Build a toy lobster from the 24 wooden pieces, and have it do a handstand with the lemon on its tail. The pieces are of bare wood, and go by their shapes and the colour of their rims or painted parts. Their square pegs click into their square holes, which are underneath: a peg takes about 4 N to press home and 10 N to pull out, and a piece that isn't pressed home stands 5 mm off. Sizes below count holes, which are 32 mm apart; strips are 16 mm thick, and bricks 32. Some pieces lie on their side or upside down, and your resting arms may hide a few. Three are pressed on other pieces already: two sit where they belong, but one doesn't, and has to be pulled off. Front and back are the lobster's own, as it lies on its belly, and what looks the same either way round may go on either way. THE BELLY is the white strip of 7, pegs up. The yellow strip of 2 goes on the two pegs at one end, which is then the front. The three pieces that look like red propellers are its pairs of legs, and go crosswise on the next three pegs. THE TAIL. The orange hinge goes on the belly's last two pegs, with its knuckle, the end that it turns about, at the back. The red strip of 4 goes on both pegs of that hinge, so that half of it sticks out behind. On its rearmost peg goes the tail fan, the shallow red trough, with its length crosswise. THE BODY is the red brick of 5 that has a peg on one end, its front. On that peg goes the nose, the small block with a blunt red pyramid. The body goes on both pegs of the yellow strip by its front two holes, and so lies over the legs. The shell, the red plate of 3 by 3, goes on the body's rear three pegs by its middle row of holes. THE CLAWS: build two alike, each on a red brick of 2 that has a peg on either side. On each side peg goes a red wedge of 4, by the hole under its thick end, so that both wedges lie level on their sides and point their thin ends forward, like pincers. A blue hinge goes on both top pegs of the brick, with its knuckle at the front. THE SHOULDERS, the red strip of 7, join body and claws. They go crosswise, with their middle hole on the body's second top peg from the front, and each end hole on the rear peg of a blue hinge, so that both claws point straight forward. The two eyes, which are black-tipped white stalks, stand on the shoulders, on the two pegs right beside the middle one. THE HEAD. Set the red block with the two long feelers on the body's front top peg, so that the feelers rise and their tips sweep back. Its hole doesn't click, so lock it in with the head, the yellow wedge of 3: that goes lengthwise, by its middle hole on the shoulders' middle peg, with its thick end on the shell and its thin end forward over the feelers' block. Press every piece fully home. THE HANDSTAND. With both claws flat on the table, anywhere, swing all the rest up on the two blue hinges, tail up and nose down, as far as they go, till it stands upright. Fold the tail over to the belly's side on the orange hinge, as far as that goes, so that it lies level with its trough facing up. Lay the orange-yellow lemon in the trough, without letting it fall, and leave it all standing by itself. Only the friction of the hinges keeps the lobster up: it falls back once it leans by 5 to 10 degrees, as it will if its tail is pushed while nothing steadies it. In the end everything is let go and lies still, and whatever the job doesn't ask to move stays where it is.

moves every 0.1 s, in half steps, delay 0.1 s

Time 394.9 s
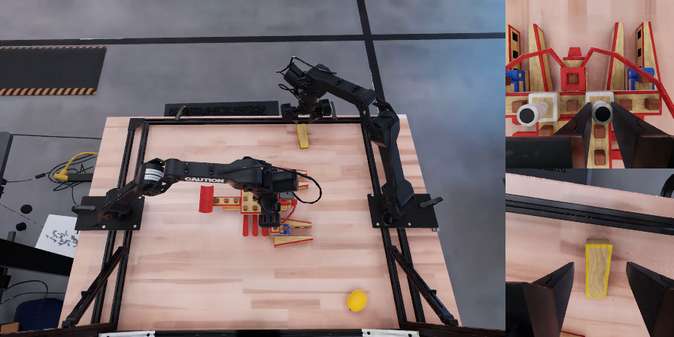C565 R550741410499600500599501515048 L521728323533595500500499400018

L500504500
hold
L500500500500500500520
L498500499500500500520
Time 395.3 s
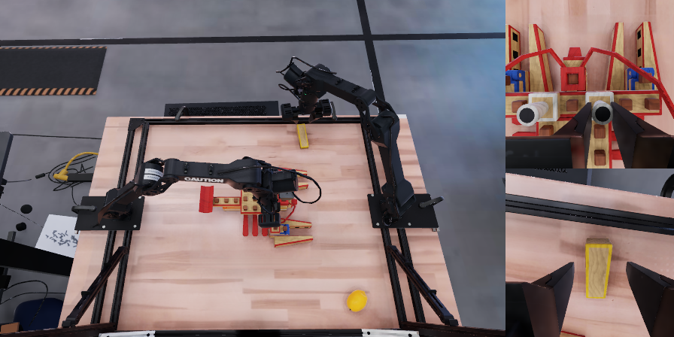C565 R550741410499600500599501515048 L521728323533595500500499400018

L498500499500500500517
hold
L500494500
L500494500
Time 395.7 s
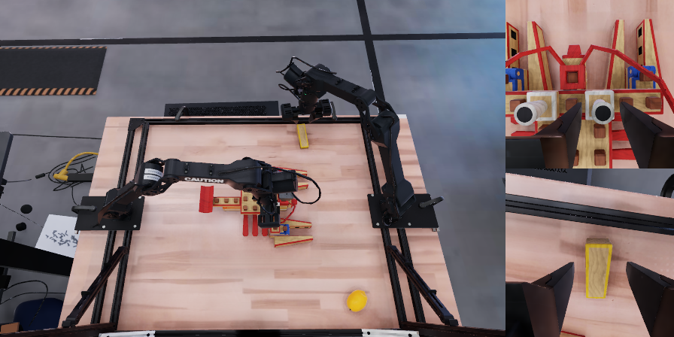C565 R550741410499600500599501515048 L521728323532595500500499400036

L502498499
L502500499
hold
hold
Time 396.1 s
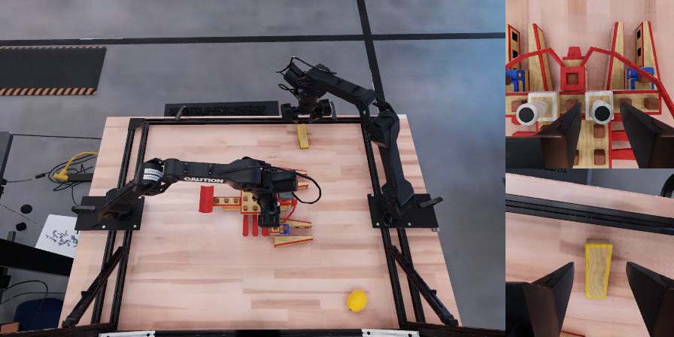C565 R550741410499600500599501515048 L521728323533595500500499400036

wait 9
L488476502
L478452503499500498500
L461442501499500490500
L449446499501500483500
L444464502500500479500
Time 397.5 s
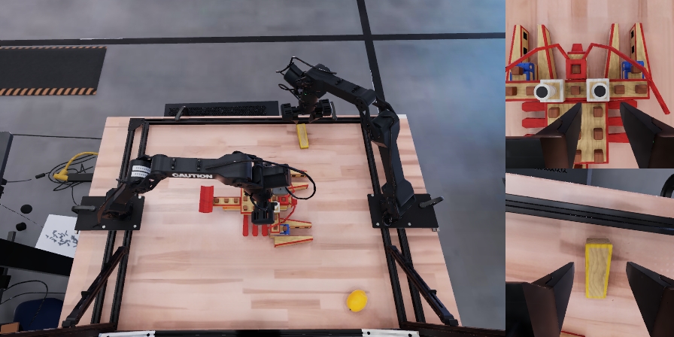C565 R550741410499600500599501515048 L515719323536593499501499400036

L446474500500500479500
L446482500500500479500
L446480500500500479500
L446480502500500479500
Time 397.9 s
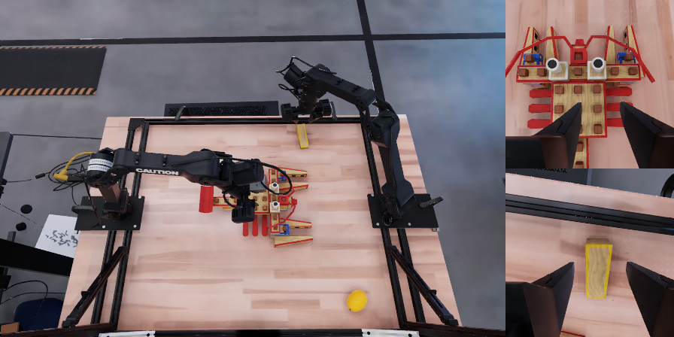C565 R550741410499600500599501515048 L505714323549587499501499400036

L446480502500500479500
L446480500500500479500
L446480500500500479500
L446478500499500477500
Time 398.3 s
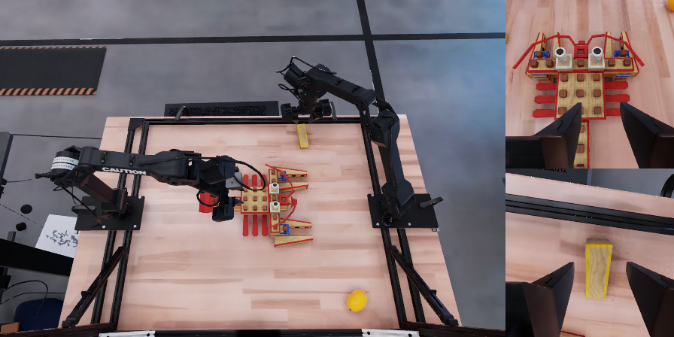C565 R550741410499600500599501515048 L494709324562579500501499400036

L448478501499500477500
L454482501500500481500
L460484500502500485500
L466486500500500487500
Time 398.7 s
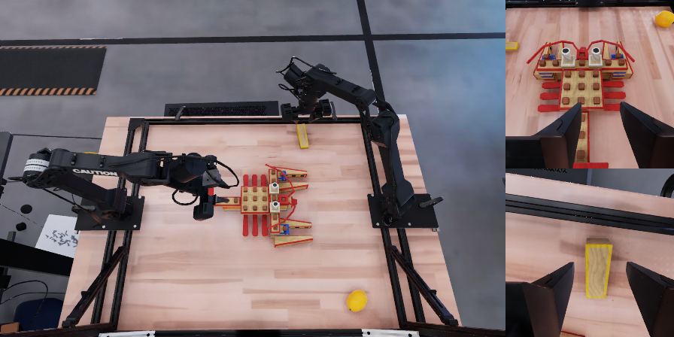C565 R550741410499600500599501515048 L484705324572569499500499400036

L471488500501500489500
L475490501501500489500
L475492501499500490500
L475490499499500490500
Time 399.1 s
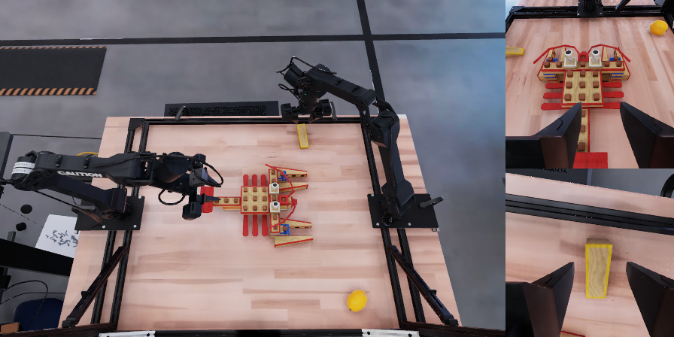C565 R550741410499600500599501515048 L478702324577563500500499400036

L475490499501500489500
L477490499501500491500
L475490501500500492500
L485494500
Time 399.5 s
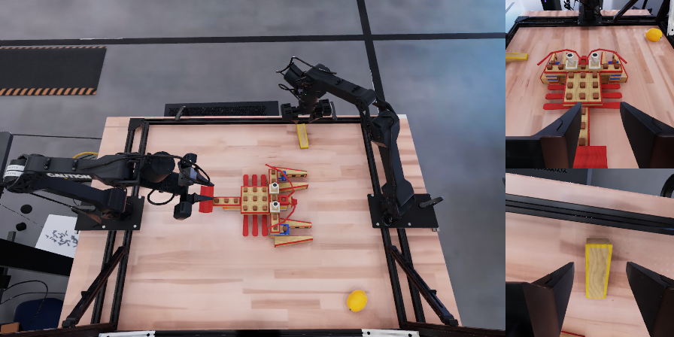C565 R550741410499600500599501515048 L474700324582558500500499400036

L487496500500500494500
L485494500500500494500
L484496501500500494500
L492496500
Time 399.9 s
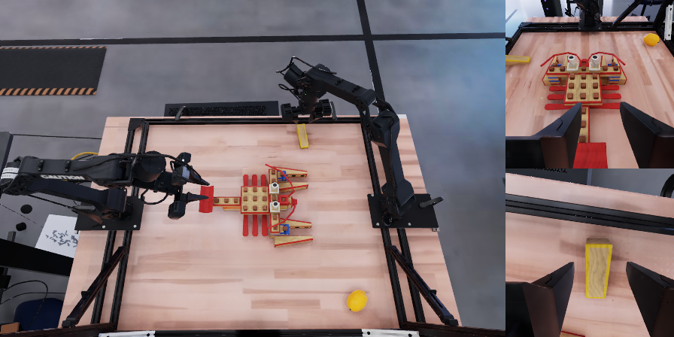C565 R550741410499600500599501515048 L471699324584554500501499400036

L494498500
L491496499501500496500
L489496499
L489496499
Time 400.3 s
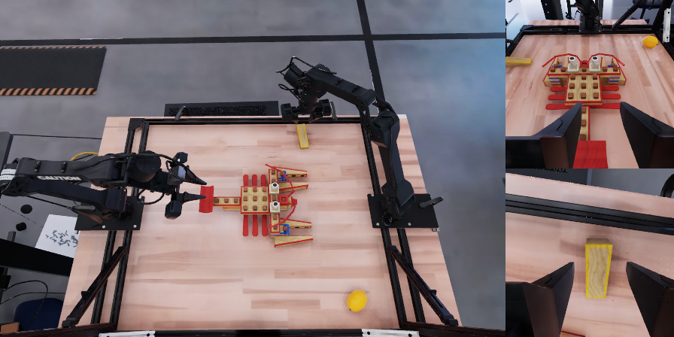C565 R550741410499600500599501515048 L469698324585552500500499400036

L490496501499500496500
L494498502
hold
hold
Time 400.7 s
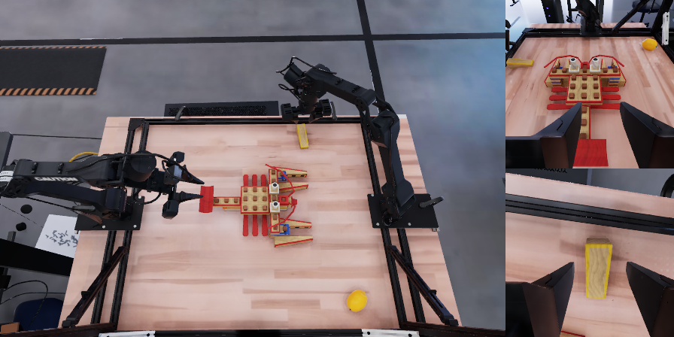C565 R550741410499600500599501515048 L468698324586551500501499400036

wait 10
R500510500
R500518500
R500520500
R498518501
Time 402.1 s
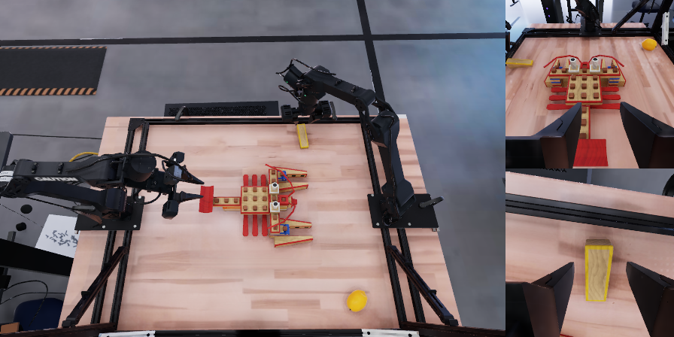C565 R550743410499600500599501515048 L468698324586551500501499400036

R501516502
R501514502
R500514500
R500512500
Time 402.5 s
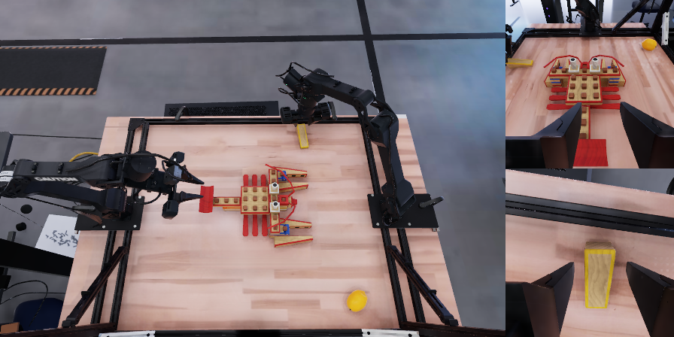C565 R550746410499600500599501515048 L468698324586551500501499400036

R500510500
R500510500
R500510500
R500510500
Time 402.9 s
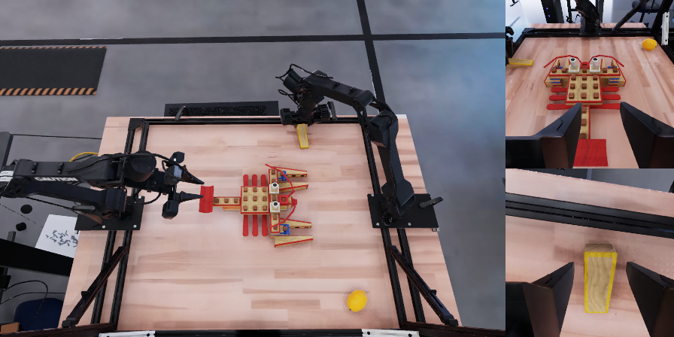C565 R550748410499600500599501515048 L468698324586551500501499400036

R498508501
R500510500
R500510500
R500510500
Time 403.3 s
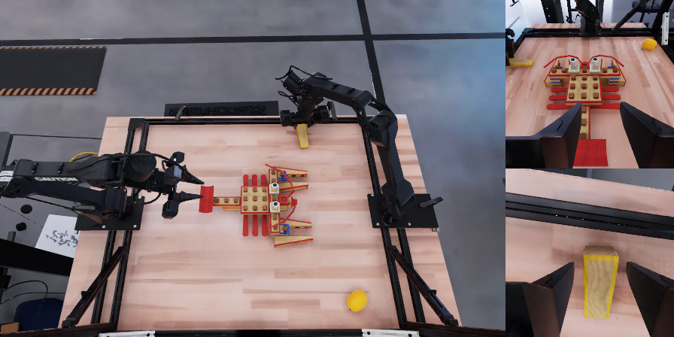C565 R550750410499600500599501515048 L468698324586551500501498400036

R500510500
R500510500
R500508500
hold
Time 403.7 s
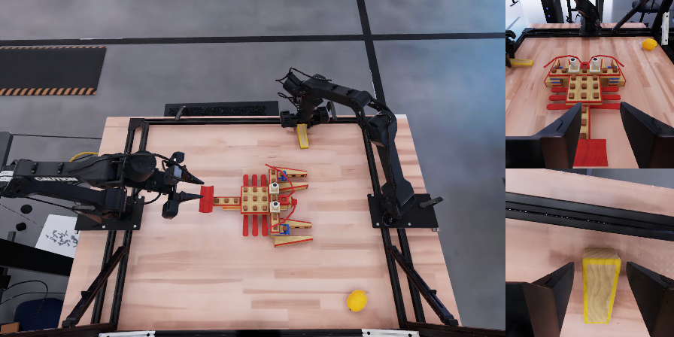C565 R550752410499600500599501515048 L468698324586551500501498400036

hold
R500500500499500498460
R500500500499500498460
R500498500500500500465
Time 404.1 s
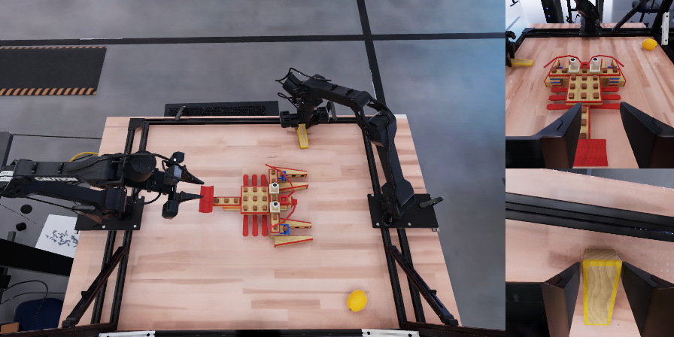C565 R550752410499600499599501515034 L468698324586551500501498400036

R500500500500500500470
R500500500500500500470
R500500500500500500470
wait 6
R499472496
R498446492500498500490
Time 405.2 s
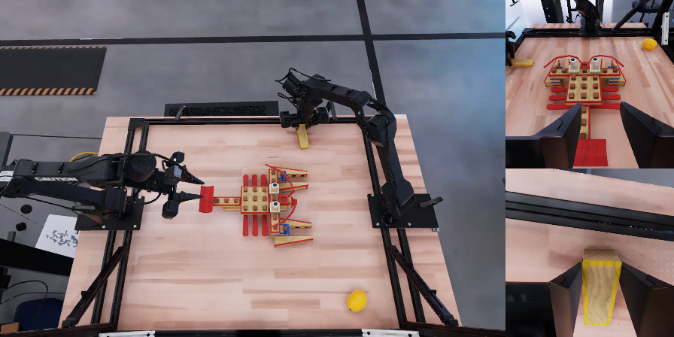C565 R550752410499600499599501515031 L468698324586551500501498400036

R487424472502486499490
R475418451502472499490
R469426434502464499490
R468436428500462500490
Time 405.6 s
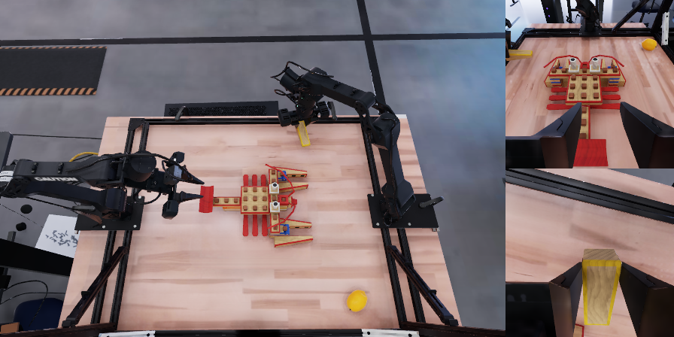C565 R547738403500600499596500527031 L468698324586551500501498400036

R468446424500460500490
R470448421500460500490
R480462441502472499490
R487478464500482500490
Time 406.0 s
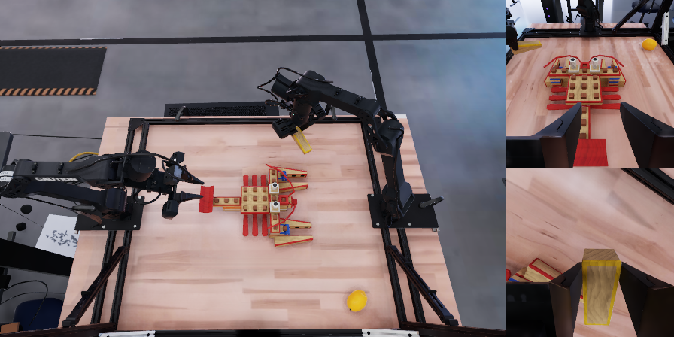C565 R541727389500600499586501551031 L468698324586551500501498400036

R491486476501488502490
R491486478501488502490
R490486474500488500490
R491486476500488500490
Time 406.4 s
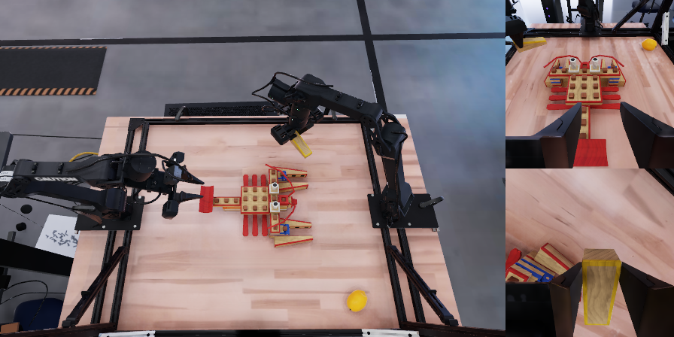C565 R539724383500600499581501559031 L468698324586551500501498400036

R491484476502488499490
R491486476500488500490
R490486474500488500490
R490488474500486500490
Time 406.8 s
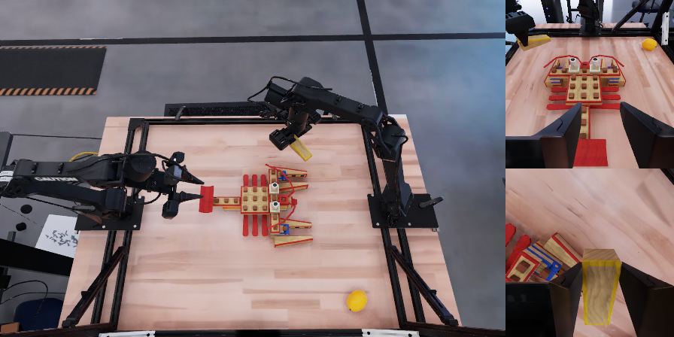C565 R537721378500600499576501565031 L468698324586551500501498400036

R491488476500488500490
R488488474501488502490
R488488474501488502490
R490490480500490500490
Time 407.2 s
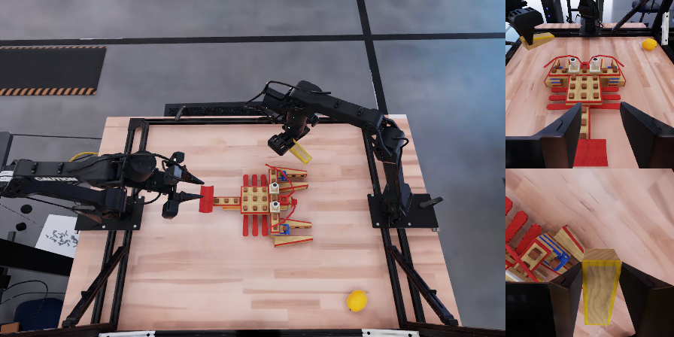C565 R535719374500600499570501572031 L468698324586551500501498400036

R490492480500488500490
R489492476500488500490
R488494474500486500490
R486492473500486500490
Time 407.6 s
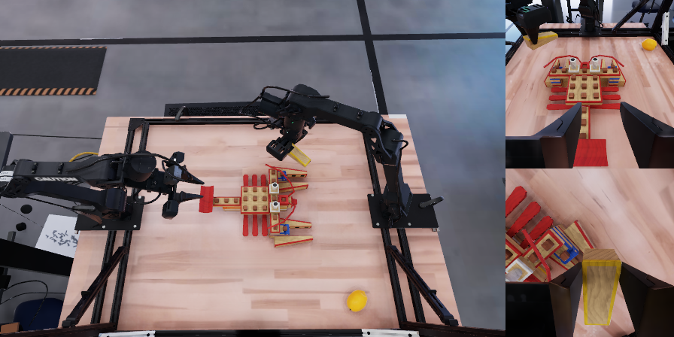C565 R532717369500600499564501577031 L468698324586551500501498400036

R486492475502486499490
R486492475502488501490
R486494475501488502490
R486496475500486500490
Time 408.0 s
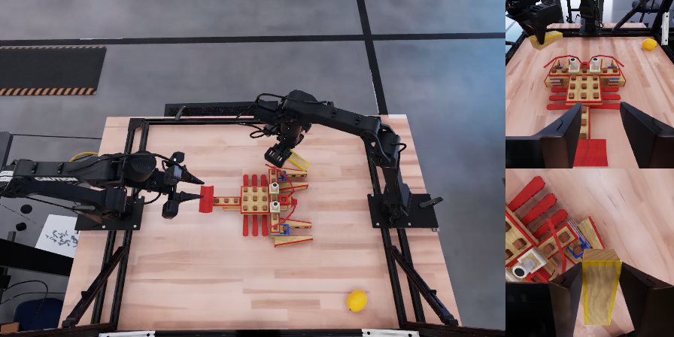C565 R530716364500600499556500583031 L468698324586551500501498400036

R486496475500486500490
R486498473500486500490
R486496473500486500490
R486496473500486500490
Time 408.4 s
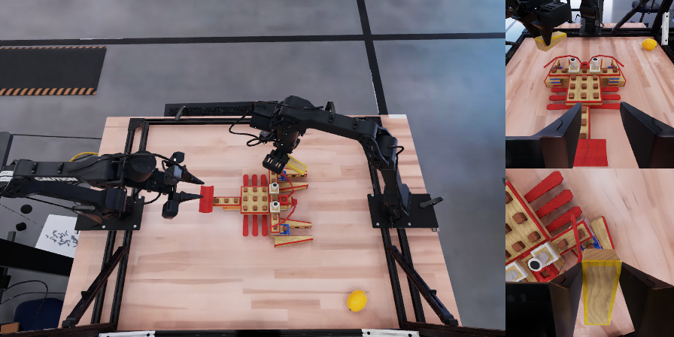C565 R527716359500600499548501588031 L468698324586551500501498400036

R484496476500486500490
R484500476500486500490
R484500476500486500490
R486500473500486500490
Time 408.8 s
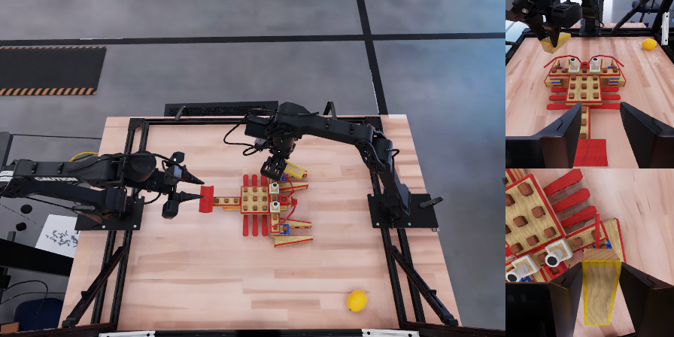C565 R524715354500600499539501592031 L468698324586551500501498400036

R484498474501486502490
R484500476500488500490
R484500476500486500490
R484502476500486500490
